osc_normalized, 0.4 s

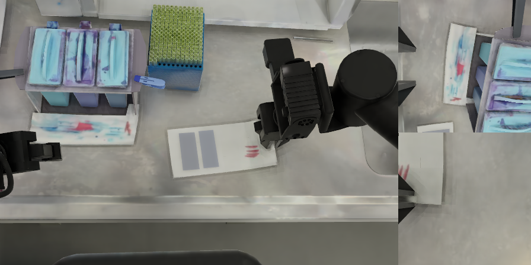R 406 -213 30, -1 -4 -100, 10 -99 4, 9. L 344 184 128, 28 -27 -92, 6 -95 30, 38. Camera 124 -4 850, 34 -8 -94, -2 -100 8

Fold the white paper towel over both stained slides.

[-0.036, 0.312, 0.298, -0.156, -0.010, 0.003, 1.00, 0.000, 0.000, 0.000, 0.000, 0.000, 0.000, 0.31]
